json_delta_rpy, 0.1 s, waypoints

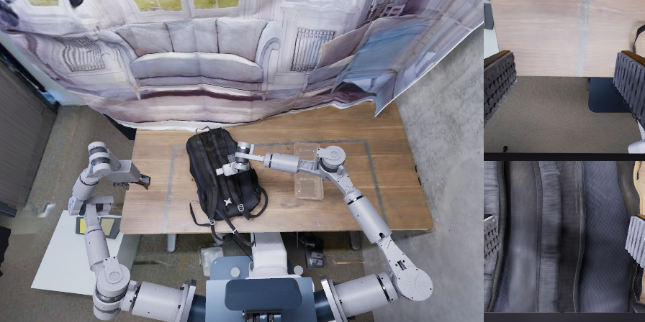R 515 83 161, 39 13 -91, 26 -97 -3, 81. L 391 451 289, 0 0 -100, 0 -100 0, 67. Camera 6 36 1322, 42 0 -91, -3 -100 -1

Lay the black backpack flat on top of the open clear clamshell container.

{"right": {"position": {"x": 4.9, "y": 3.0, "z": -3.1}, "rotation": {"roll": 0.0, "pitch": -0.2, "yaw": -0.1}}, "left": {"position": {"x": 0.1, "y": 0.0, "z": 0.3}, "rotation": {"roll": 0.0, "pitch": -0.1, "yaw": 0.1}, "grip": 0.87}}
